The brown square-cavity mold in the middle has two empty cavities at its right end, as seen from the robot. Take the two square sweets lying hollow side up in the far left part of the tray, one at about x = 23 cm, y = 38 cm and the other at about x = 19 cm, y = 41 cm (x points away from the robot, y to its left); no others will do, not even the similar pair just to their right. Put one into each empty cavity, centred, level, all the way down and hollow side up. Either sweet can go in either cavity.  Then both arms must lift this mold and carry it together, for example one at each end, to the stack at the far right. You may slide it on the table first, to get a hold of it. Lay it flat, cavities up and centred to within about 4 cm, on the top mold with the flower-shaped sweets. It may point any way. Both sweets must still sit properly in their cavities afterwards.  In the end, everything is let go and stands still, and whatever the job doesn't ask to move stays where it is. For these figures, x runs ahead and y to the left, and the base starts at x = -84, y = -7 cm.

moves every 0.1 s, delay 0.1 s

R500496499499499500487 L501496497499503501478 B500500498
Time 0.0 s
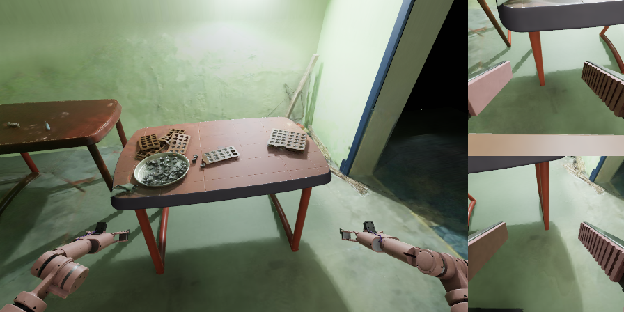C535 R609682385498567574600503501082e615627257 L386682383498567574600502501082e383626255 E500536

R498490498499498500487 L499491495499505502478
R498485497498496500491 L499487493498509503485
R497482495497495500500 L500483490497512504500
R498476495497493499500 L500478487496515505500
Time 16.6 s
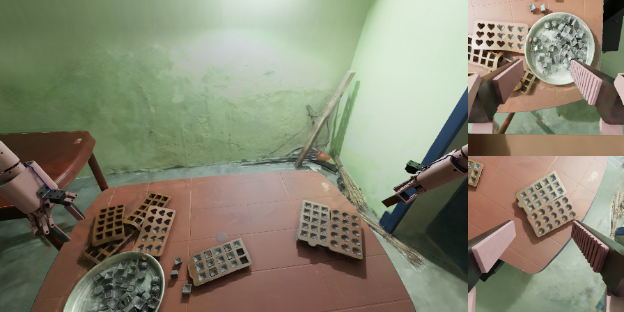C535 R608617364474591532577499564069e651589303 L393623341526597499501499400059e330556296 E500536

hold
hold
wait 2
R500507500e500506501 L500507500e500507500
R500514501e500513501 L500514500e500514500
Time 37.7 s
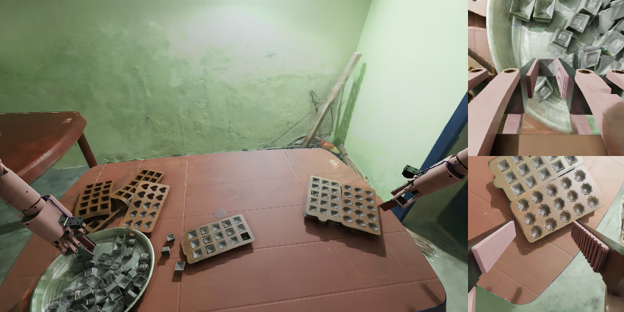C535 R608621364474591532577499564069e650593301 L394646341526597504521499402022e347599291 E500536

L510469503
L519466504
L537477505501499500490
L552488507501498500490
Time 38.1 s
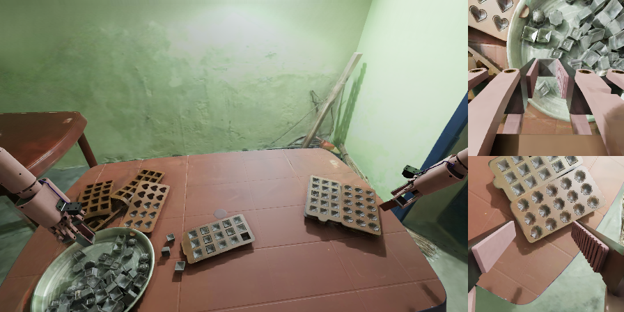C535 R608621364474591532577499564069e650593301 L400633342525597505523499403022e351594300 E500536

L559496506501498500490
L562497506
L563499505500499500490
L563499506500498500490
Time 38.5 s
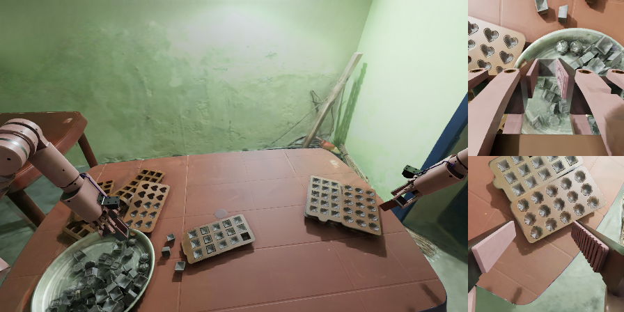C535 R608621364474591532577499564069e650593301 L425631345524597506526500403022e367593312 E500536

L562498505500498499490
L562498505500498500490
L562499505500498500490
L561499505
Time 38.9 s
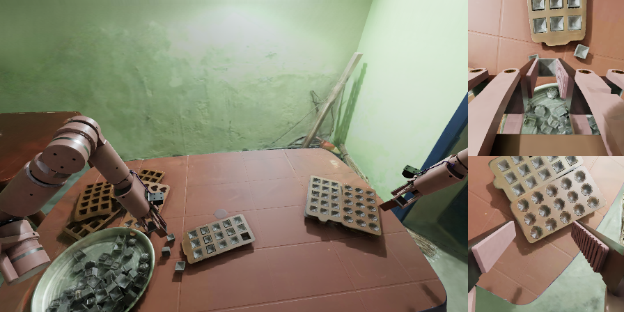C535 R608621364474591532577499564069e650593301 L452631347524597507530499405022e388591320 E500536

L560499505500498500490
L562499505501497500490
L559499504501498500495
L553501504500498500493
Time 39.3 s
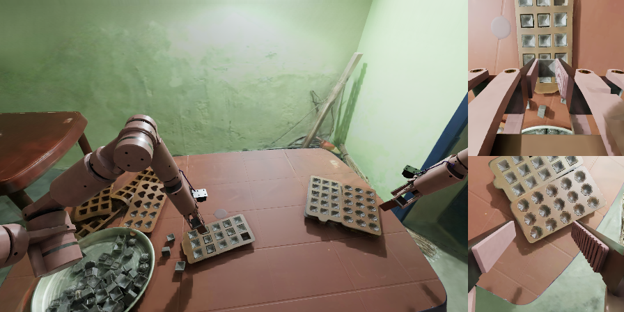C535 R608621364474591532577499564069e650593301 L478631350524597509534500406022e408585322 E500536

L545506503500498500493
L538512502500499500493
L527515501
L520516501
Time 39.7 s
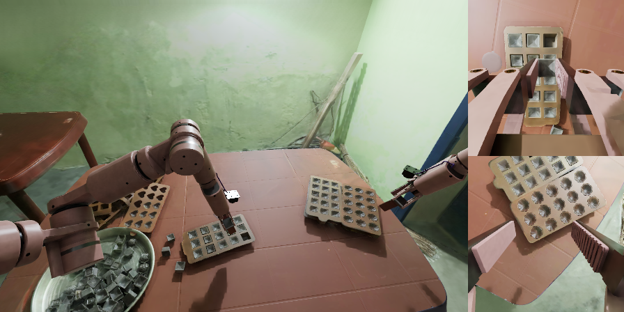C535 R608621364474591532577499564069e650593301 L496635352524597509536500407022e422580320 E500536

L512513501
L507509500
L503505500
hold
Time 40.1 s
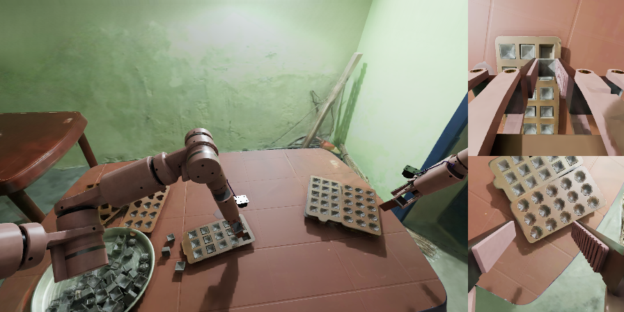C535 R608621364474591532577499564069e650593301 L501639352524597509536500407022e426580319 E500536

hold
hold
L504501501
L508502503
L511504504
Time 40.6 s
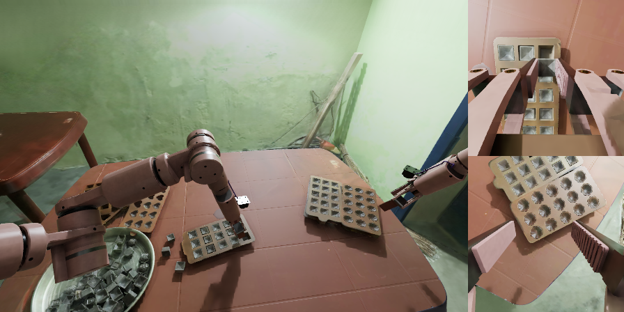C535 R608621364474591532577499564069e650593301 L502640352524597509536500407022e427579318 E500536

L512505504
L509509503
L507511502
L503511500
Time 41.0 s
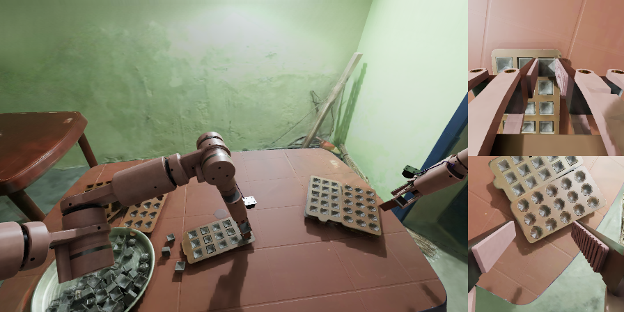C535 R608621364474591532577499564069e650593301 L507643354524597509536500407022e431577317 E500536

L500510500
L500508500
L500505499
L500503500
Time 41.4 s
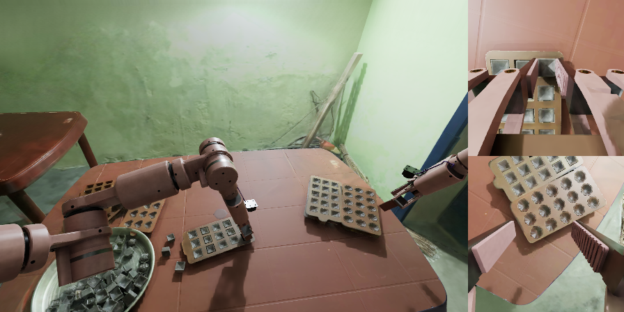C535 R608621364474591532577499564069e650593301 L507646354524597509536500407022e432578317 E500536

hold
hold
hold
hold
L500500500500500500514
